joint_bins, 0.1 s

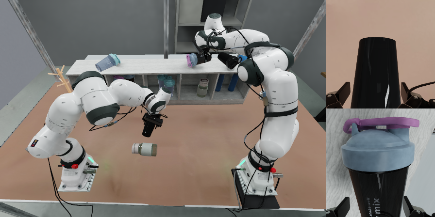R joints 45 24 -31 -82 6 123 -97, 718 -278 381, 36 1 -93, 85 41 33, 89. L joints -101 40 45 -115 -23 123 148, 305 124 40, -6 36 -93, 18 92 35, 87. Camera -441 -3 967, 71 2 -70, 2 -100 -1

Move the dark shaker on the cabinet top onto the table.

128 128 128 128 128 128 128 255 128 128 128 128 128 129 128 251
